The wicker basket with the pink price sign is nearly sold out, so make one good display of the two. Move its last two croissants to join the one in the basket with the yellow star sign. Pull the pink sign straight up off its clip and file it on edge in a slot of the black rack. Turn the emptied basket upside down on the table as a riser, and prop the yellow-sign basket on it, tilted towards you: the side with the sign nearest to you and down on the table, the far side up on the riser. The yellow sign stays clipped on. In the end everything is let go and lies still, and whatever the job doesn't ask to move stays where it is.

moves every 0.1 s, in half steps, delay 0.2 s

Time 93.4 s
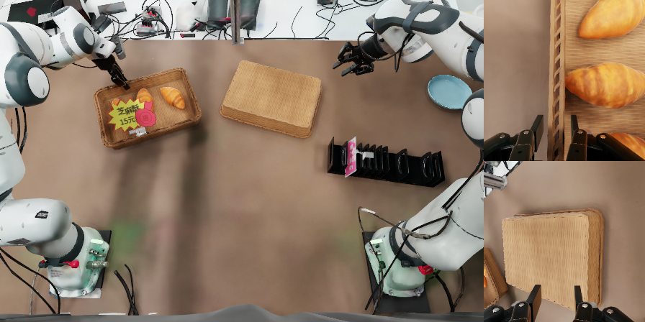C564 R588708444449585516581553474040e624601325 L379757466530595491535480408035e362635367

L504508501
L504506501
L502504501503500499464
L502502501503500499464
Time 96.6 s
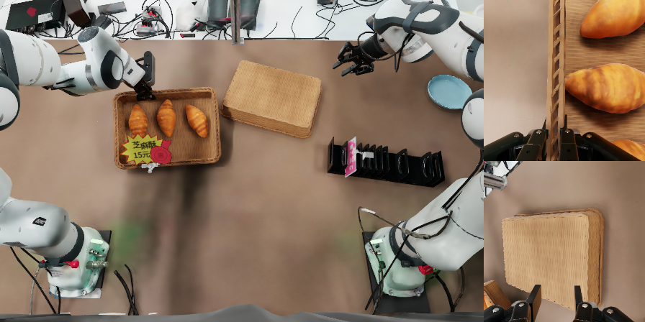C564 R588708444449585516581553474040e624601325 L417738437525596512507511401013e373608338

L564492483504512501490
L570494489503512499490
L568498495500512500490
L570500503498510499490
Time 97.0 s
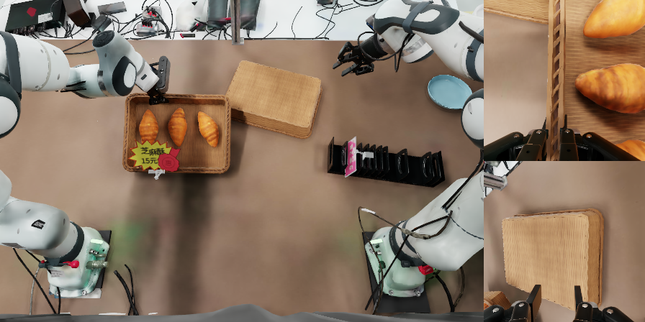C564 R588708444449585516581553474040e624601325 L431736432526596513498514401013e376607336

L570502503497510501490
L573500503500510500490
L573498503500510500490
L570500503500510500490
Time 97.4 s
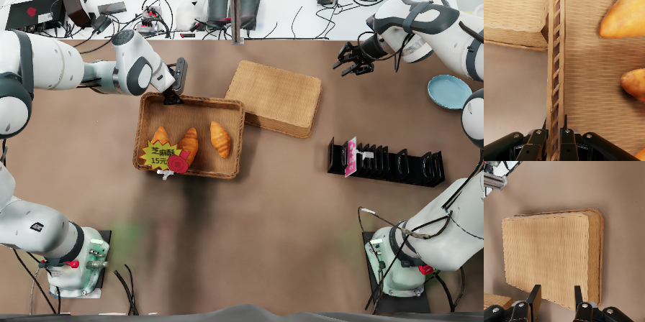C564 R588708444449585516581553474040e624601325 L446736432527596510489514402013e380609339

L570500503499510502490
L572500505500508500490
L572500505498508499490
L570500503498508499490
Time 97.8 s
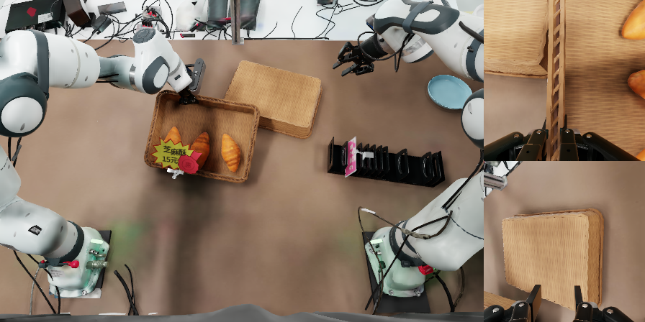C564 R588708444449585516581553474040e624601325 L461736432527596509481514403013e385613343

L572500505499508502490
L575498502499506502490
L574500501499504502490
L569500505500504500490
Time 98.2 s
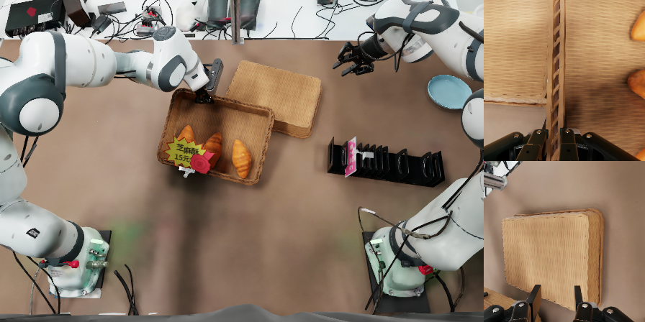C564 R588708444449585516581553474040e624601325 L476736432528596507474514404013e391618347

L569500505
L571500502500502500490
L573500503
L573502503
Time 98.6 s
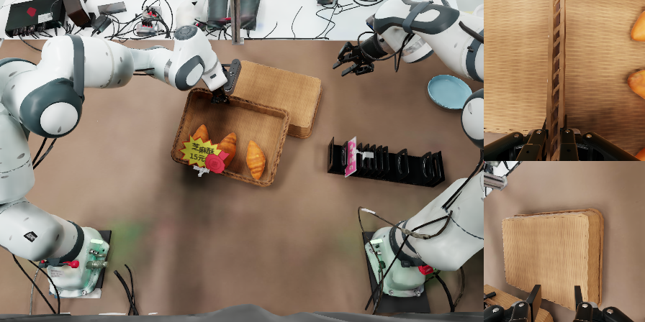C564 R588708444449585516581553474040e624601325 L491736432528596506471514405013e397624350

L572502505
L548500503
L537498503
L534498503
